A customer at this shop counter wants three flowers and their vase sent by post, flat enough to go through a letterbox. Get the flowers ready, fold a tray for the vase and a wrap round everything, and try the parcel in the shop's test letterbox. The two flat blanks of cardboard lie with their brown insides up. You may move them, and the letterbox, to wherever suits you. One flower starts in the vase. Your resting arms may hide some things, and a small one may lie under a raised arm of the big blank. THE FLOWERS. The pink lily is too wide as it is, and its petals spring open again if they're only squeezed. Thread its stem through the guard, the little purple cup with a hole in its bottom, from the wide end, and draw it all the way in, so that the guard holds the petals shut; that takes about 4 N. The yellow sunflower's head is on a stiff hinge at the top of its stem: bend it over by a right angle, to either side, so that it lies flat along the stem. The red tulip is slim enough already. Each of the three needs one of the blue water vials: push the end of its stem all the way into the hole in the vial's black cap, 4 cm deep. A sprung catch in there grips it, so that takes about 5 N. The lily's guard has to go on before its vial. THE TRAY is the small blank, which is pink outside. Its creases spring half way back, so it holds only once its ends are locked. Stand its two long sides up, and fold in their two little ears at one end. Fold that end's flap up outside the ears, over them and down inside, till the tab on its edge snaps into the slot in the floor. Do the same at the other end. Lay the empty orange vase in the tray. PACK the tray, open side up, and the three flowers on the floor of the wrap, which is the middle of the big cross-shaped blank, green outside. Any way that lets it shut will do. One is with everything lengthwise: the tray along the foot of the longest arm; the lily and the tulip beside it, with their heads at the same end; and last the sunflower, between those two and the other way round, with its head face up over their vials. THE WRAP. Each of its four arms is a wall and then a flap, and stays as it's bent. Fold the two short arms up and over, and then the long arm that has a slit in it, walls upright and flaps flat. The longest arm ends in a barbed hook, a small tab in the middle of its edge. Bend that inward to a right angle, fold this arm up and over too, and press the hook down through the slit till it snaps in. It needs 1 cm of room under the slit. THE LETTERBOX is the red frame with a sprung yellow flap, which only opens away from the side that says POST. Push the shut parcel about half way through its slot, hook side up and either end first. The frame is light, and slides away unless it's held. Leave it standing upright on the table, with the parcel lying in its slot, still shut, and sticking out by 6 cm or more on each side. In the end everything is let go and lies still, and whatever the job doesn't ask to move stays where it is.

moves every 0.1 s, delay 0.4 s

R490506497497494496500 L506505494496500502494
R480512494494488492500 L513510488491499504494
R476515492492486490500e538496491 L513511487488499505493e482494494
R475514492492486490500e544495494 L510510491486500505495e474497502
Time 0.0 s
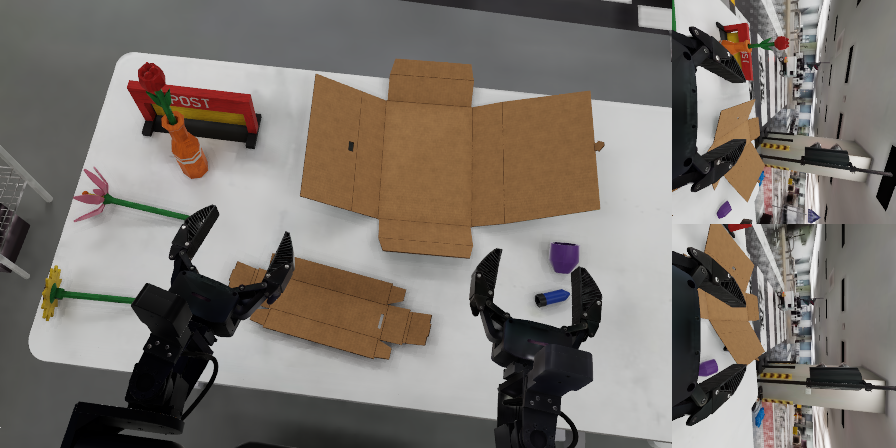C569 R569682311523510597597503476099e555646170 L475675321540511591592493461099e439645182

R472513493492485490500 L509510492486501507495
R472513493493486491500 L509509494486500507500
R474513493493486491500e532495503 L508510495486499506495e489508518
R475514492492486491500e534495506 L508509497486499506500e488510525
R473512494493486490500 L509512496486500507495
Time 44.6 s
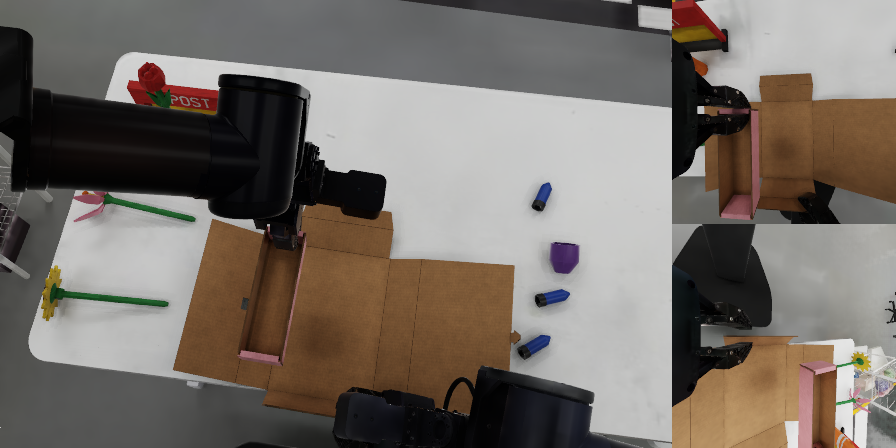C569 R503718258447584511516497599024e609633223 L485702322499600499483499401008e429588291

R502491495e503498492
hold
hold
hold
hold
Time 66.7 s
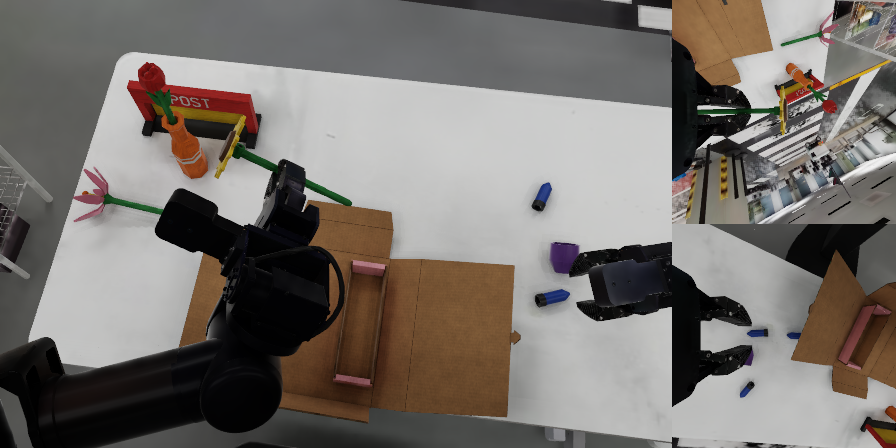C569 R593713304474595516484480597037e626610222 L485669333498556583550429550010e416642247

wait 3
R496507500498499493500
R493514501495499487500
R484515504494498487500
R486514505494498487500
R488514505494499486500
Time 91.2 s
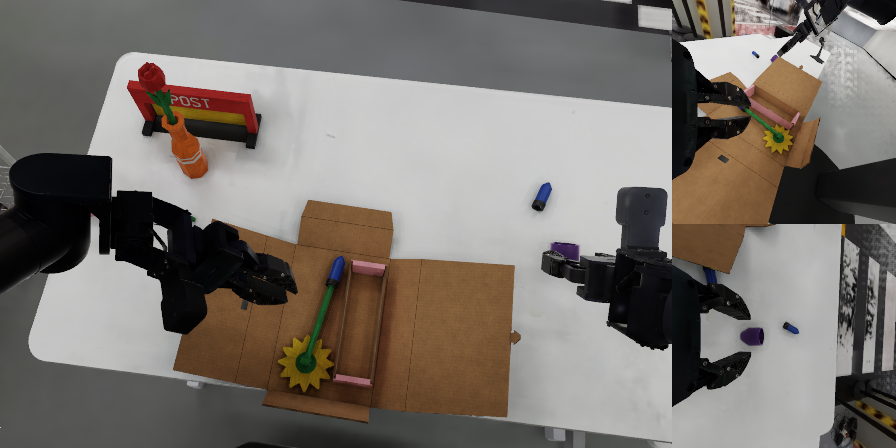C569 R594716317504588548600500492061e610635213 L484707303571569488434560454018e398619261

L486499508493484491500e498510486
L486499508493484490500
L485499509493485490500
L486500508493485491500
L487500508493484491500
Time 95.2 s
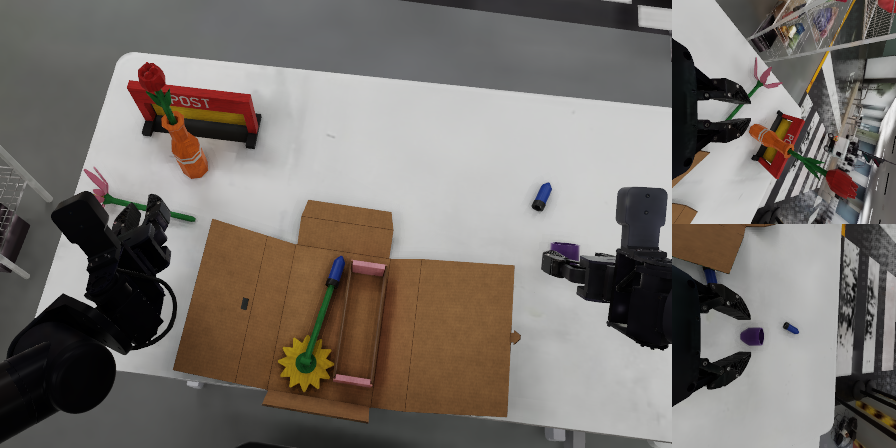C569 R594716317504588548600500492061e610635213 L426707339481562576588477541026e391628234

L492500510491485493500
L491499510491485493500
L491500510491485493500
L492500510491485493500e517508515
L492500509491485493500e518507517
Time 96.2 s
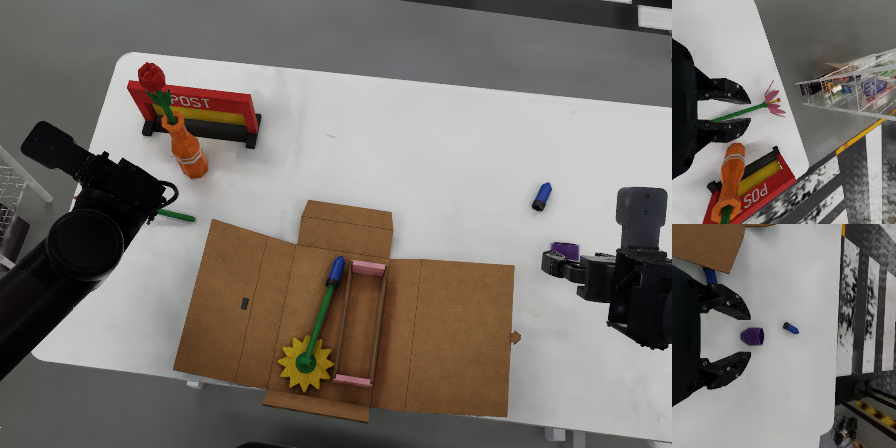C569 R594716317504588548600500492061e610635213 L417711343469589533548485586026e402634247

L497501505494491494500
L496500506494491494500
L496502504492489493500
L496501505494491495500
L498499504498496498500e502492511
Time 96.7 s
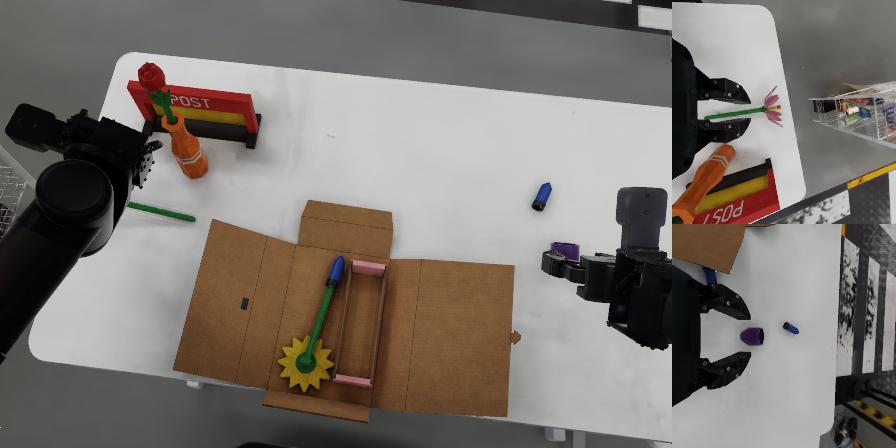C569 R594716317504588548600500492061e610635213 L414712345474595516531493595026e408633255

L501499502e498495505
L499499502
L501499502
hold
hold
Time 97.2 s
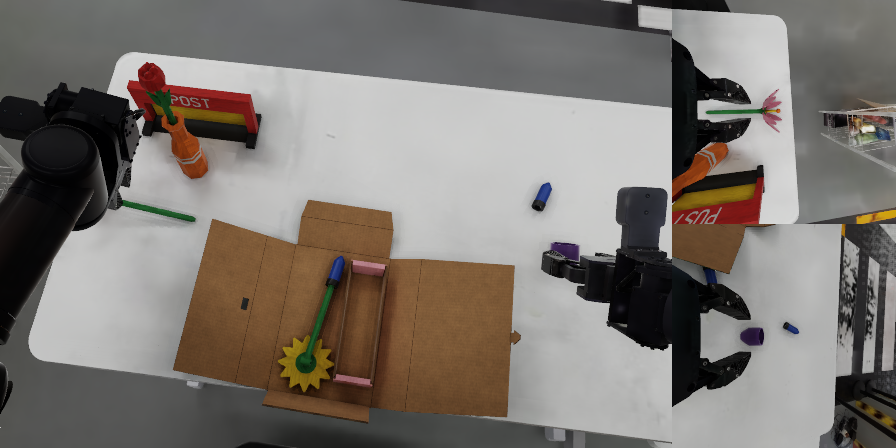C569 R594716317504588548600500492061e610635213 L413713346480598504518500598026e412631262

hold
R501513506500500500495 L501510500500499501496
R502526512500500500495 L501522500500498502500
R499529512 L499528498
R498525512 L494526499
R499516509 L493517499
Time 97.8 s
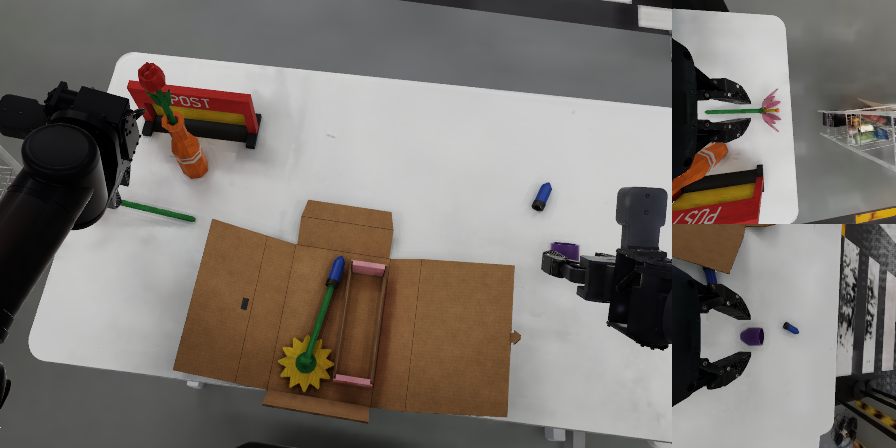C569 R595717318504588548600500492061e609635213 L413714347480598504518499598026e413631262

R498510506 L496511499
R499505503500500500460 L499505500500500500476
R498502501500500501460 L499502500500500500476
R498500501500500501460 L499500500500500500485
R498500500500500500460 L499500499500500500490
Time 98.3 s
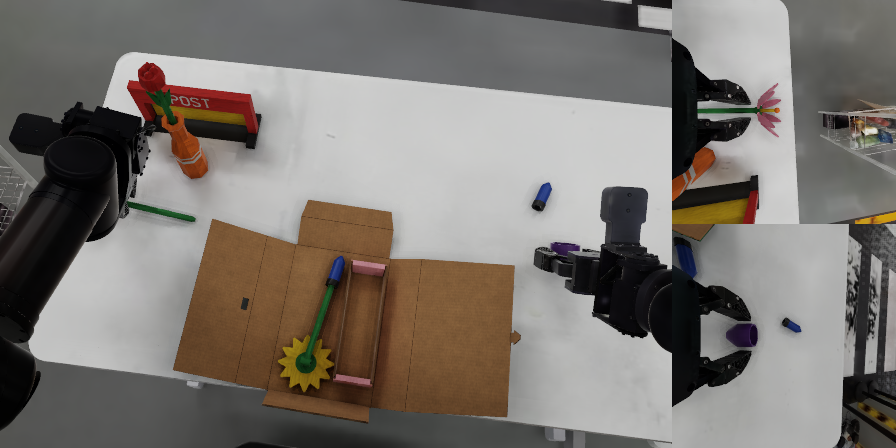C569 R595728323504588548600500492057e605637219 L412725347478598504517500599023e418632265

R498500500500500500460 L499500499500500500490
R498500500500500500460 L499501499500500500490
R498483497 L500483499
R498466494 L502465499
R484461503504493503490 L502463493506506502490
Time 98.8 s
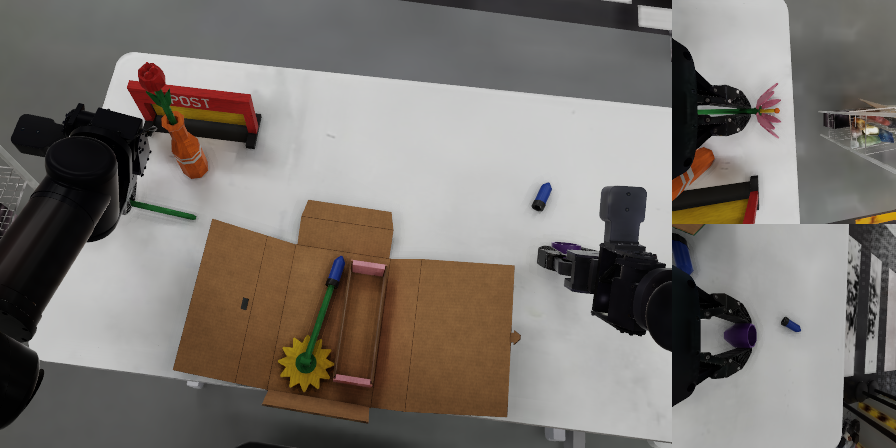C569 R596729324504588548600500492043e605637220 L412725347478598504517499599010e418632265

R465466511506486506490 L503470483511512503490
R456470512506484507490 L507473475512514503490
R457469513507484506490 L513468479512514503490
R458468513507485506490 L518463483513514503490e465482472
R457468513507485507490 L521461485513514503490e469479477
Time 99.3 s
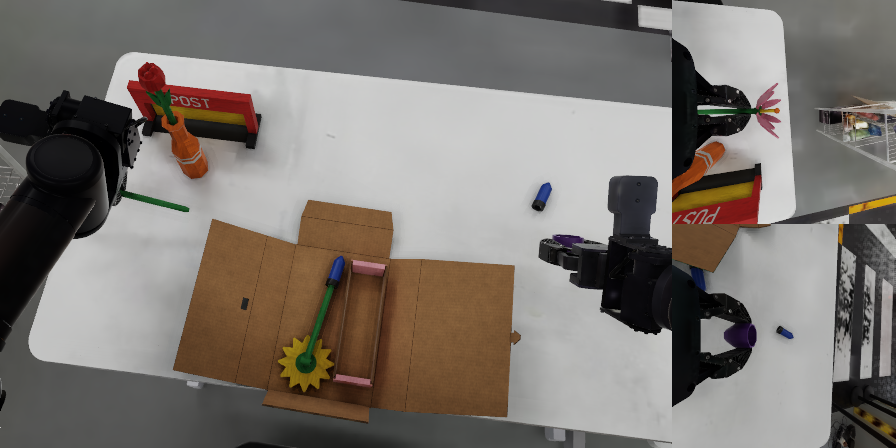C569 R590717324497586550600504499043e608635218 L411713345477597510522495597010e409631258

R457468514507484507490 L527459487512515504490
R458468514507484506490 L531458489511514503490
R457468515507485506490 L533456493512513503490
R457468514507485506490e494499517 L534455496512513503490
R455468514507484507490 L536457498511513503490
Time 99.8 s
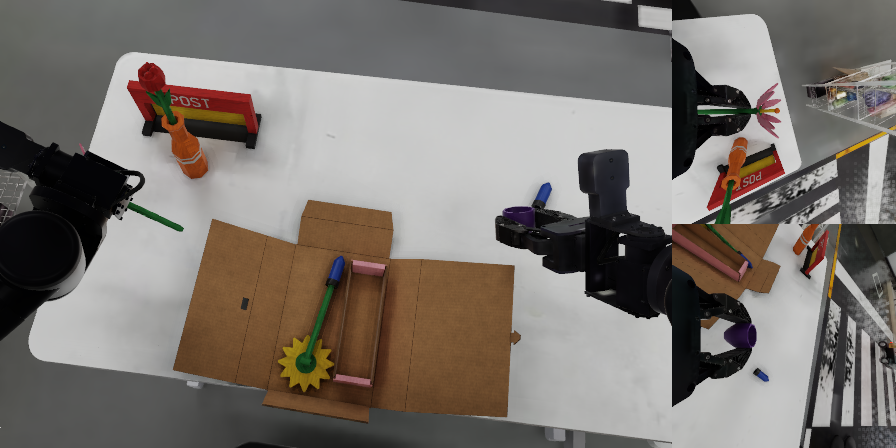C569 R566702330470578555595516528043e611632220 L418695337476589538545476586010e391625242

R455468514507484507490 L536457500511513503490
R457469514507485507490 L538457502511513503490
R457469514506485507490 L538457505511512503490
R457470514506485506490 L539458507511512502490
R457469515507485506490 L540459509511512502490
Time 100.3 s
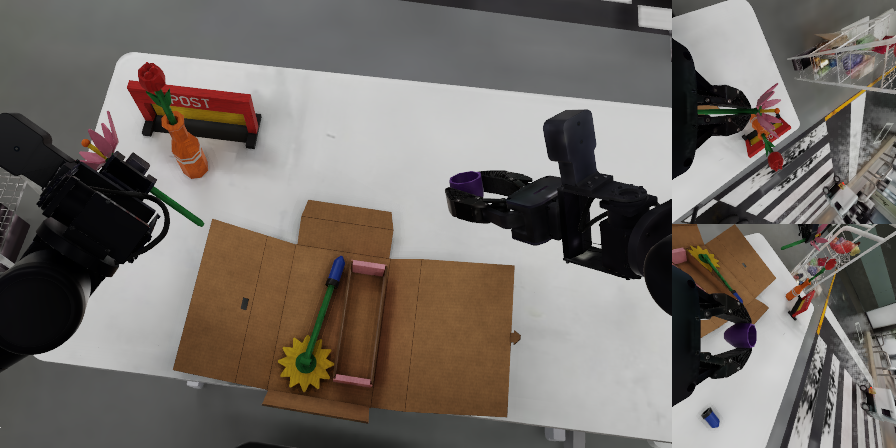C569 R543686336445566551580523556043e609630229 L434672335481577561565463566010e386620239

R457469514507485507490 L540460511511511503490
R458470514506485507490 L541460512511511503490
R458470514506485507490 L542461514511512503490
R458469515507485507490 L541462516511512503490
R476483510504492503490 L535469516510511502490
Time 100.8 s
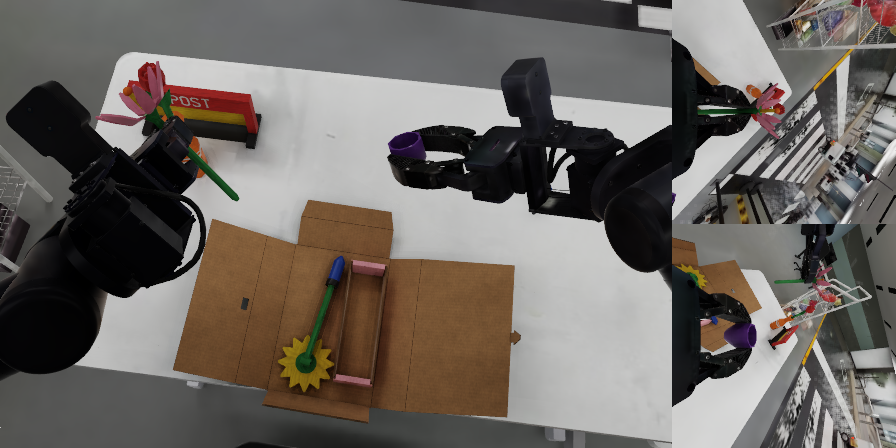C569 R520670342424552539557524578043e603628241 L453651339492563578579457543010e388620243

R494496505 L530475515509509502490
R502502501 L527479514508508502490
R502502501 L517487508505505501490
R501501501 L516487510505505502490
L524485514507507502490
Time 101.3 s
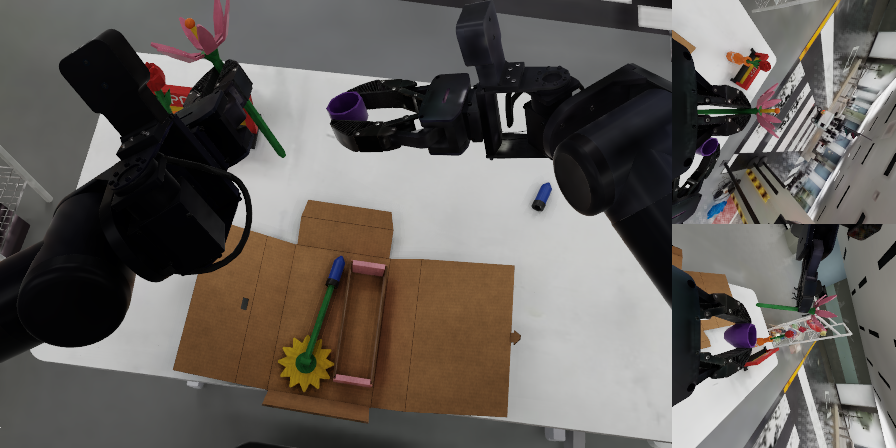C569 R502657346412540525536522591043e593625254 L472633347506547588588456518010e395623252

L525483515508507502490e513504511
L517490510505505502490
L513493509504504501490
L512492510504504501490
L512495509504504501490
